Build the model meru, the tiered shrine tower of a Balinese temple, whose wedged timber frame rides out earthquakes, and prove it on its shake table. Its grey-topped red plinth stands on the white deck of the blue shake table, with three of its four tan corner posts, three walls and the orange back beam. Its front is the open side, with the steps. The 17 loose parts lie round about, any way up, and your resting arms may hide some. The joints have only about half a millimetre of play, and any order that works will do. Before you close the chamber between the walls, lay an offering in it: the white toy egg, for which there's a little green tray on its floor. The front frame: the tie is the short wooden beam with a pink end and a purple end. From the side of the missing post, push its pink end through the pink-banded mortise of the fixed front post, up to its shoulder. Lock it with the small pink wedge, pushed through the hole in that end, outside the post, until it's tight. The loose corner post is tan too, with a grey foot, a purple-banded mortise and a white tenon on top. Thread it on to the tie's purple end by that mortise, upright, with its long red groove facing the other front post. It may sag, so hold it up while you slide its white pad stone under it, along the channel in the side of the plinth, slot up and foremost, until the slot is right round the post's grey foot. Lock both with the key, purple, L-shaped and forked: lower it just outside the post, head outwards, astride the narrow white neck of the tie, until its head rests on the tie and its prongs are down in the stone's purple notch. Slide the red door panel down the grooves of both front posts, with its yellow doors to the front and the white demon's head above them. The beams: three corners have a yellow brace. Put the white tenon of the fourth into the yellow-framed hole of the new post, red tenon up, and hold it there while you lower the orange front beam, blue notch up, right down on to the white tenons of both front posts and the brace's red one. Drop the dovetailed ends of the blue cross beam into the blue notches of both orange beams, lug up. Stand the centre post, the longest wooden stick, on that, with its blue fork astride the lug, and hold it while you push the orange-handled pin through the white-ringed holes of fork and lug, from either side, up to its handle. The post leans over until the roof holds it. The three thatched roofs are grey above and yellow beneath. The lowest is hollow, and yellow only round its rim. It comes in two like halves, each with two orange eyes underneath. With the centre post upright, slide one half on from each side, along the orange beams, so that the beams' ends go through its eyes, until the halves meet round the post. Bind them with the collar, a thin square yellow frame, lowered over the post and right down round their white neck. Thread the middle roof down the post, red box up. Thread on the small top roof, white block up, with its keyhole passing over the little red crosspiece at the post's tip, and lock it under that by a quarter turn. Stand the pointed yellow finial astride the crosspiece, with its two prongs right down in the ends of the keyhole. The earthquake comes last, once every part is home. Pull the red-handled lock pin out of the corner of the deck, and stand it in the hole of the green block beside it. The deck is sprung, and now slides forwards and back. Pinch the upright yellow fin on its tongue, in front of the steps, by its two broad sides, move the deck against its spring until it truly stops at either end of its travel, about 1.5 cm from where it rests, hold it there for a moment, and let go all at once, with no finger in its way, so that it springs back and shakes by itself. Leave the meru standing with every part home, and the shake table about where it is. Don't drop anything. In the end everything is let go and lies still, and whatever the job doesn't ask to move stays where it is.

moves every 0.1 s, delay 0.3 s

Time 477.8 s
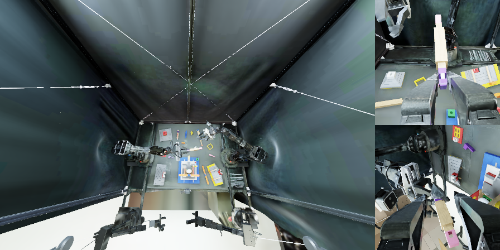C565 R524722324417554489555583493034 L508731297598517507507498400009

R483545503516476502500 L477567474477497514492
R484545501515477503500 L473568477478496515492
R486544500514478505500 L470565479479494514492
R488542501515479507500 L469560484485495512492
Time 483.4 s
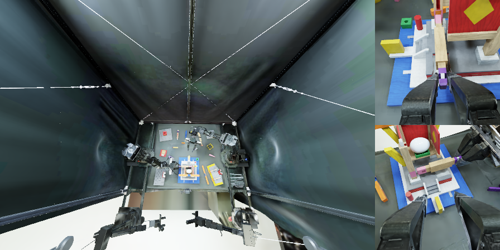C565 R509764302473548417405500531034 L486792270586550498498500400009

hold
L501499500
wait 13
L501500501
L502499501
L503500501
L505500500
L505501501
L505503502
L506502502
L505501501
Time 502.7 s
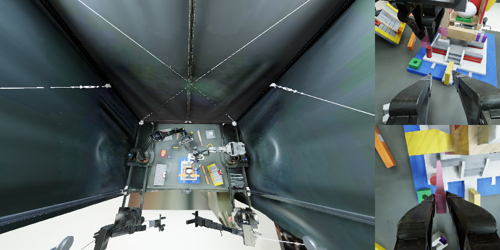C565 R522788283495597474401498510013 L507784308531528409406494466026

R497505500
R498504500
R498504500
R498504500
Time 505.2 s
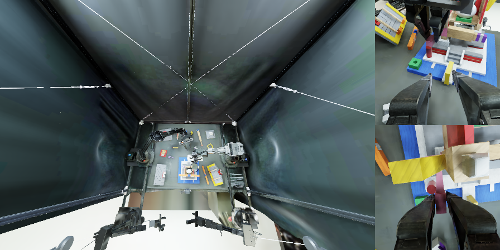C565 R520789281497596474401500511013 L507784308531528409406494466026

R500500496
R499500497
R499500497
hold
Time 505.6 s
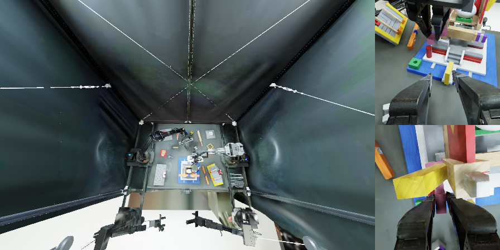C565 R520789279497596474401500510013 L507784308531528409406494466026

hold
hold
hold
hold
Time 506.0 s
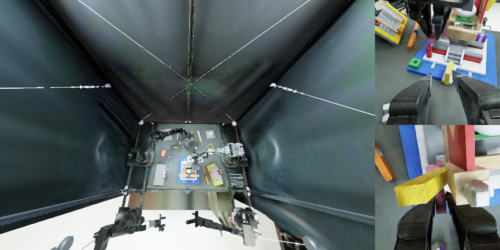C565 R520789278497596474401499510013 L507784308531528409406494466026

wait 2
R500500498
R500500495
R499500492
R499500491
R499499491
R500498492
R500498492
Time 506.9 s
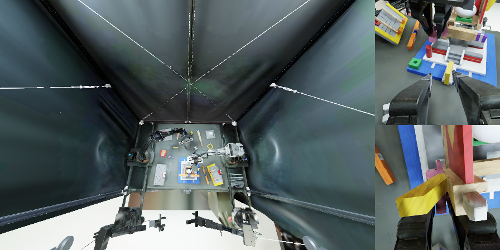C565 R520789276497596474401499511013 L507784308531528409406494466026

R500498493
R498499493
R498501493
R499501493
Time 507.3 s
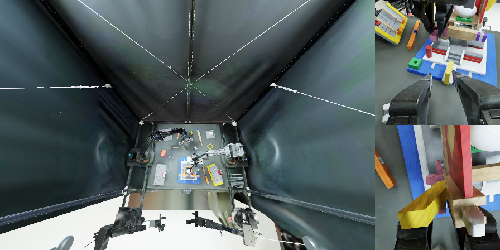C565 R520789275497597474401500512013 L507784308531528409406494466026

R499501493
R499499493
R498498493
R498498493
R498499493500499502490
R499500494
R501502494500499501490
R500500493
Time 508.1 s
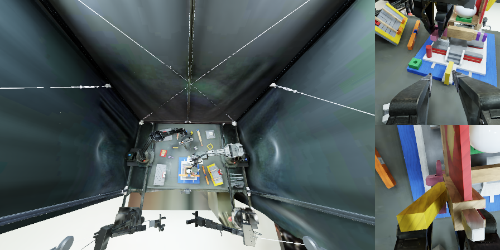C565 R520789275497597475401500511013 L507784308531528409406494466026

R500499493
R500500493
R499498494
R499499493
R500499494
R500499494
R500499494
R499498494
R500499494
R499499494
R499499493
R499499494
R499499494
R499499494
R499499493
R500499494
R500499493500499501519 L499501504501498503517
R499499494500499501519 L498502507502498506517
R500499495499499501515 L496503512503496510510
R501499501 L495501517504495512500
R502498506 L495499524506493514500
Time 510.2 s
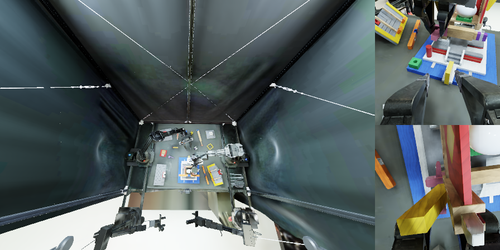C565 R520790273496597475401499511028 L507785308531529409406492466042

R503496507500501498500 L494496528508492515500
R505490509 L492494535510489517500
R505484511500500498500 L491493540511487520500
R503477513499501499500 L488493547512483523500
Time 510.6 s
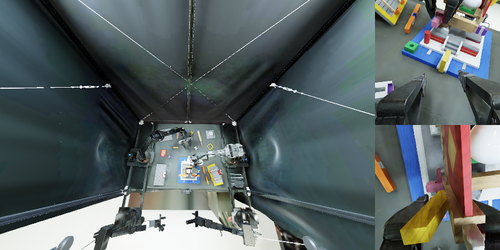C565 R520789272497597474401499510031 L504788314530539413413474459043

R500472516 L486492551513481524500
R498475518495503501500 L484490554514478524500
R496479521492505502500 L484489553514477523500
R495484521488507501500 L485492546513476522500
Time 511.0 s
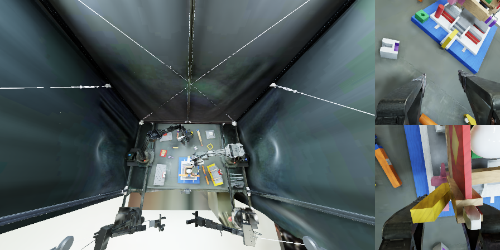C565 R521784274500596473401502510032 L499789327529557423434454441043

R495486521485508501500 L486494538511475522500
R493485521482509503500 L488499530509474523500
R491485523480509503500 L488502525508473523500
R489483524479510505500 L488504523508472521500
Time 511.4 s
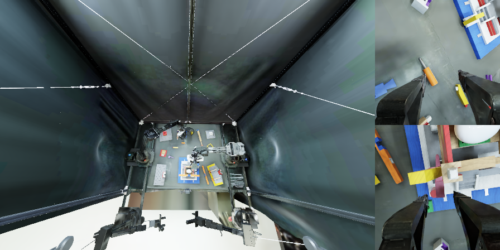C565 R520779278497592461401504515032 L492789342527574439472446421043

R488483524479510506500 L488504522508472520500
R487484521482509506500 L486504521508471520500
R488486516485507506500 L485505520508471520500
R493492511491504503500 L486503520509470518500
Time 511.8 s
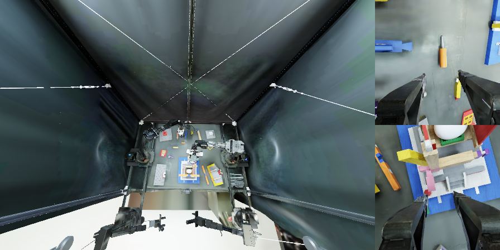C565 R516773284487579440403503525032 L488792349522585452517449416043

R497496508496502501500 L487502521509469516500
R499499507 L487502523510468515500
R500500507 L487501523511468514500
R501500506 L487500524512468513500
